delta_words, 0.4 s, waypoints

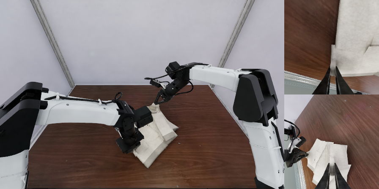R 79 444 473, -65 76 -7, 43 44 79, 11. L -41 538 262, 10 99 -3, 80 -6 60, 11. Camera 575, 0 63 77, 100 0 0

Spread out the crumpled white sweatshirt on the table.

R right 37 down 2 away 29 tipnear 16 cw 8 tipleft 9 close 11 L up 1 near 5 cw 3 close 11
